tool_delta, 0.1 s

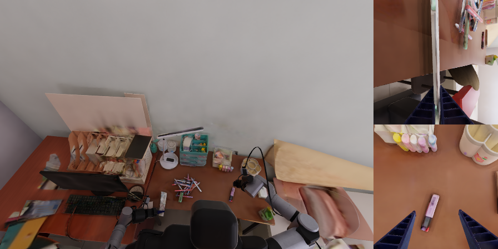R 399 1149 474, -1 88 47, 100 4 -6, 69. L -169 1299 328, 79 52 32, 56 -83 -4, 9. Camera 1300, 0 73 68, 100 -1 0

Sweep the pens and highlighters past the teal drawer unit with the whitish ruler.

R500500500500500500501 L503500491500500499499
